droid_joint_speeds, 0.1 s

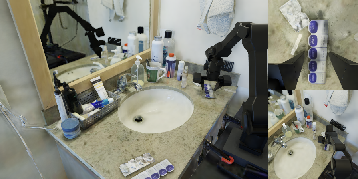R joints -53 122 77 -31 3 12, 255 -348 19, 10 -22 -97, -91 -43 0, 56. Camera 37 577 524, 54 -67 -51, -78 -62 -1

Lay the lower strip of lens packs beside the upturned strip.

[-0.01, 0.02, 0.03, -0.01, -0.01, -0.01, 0.61]
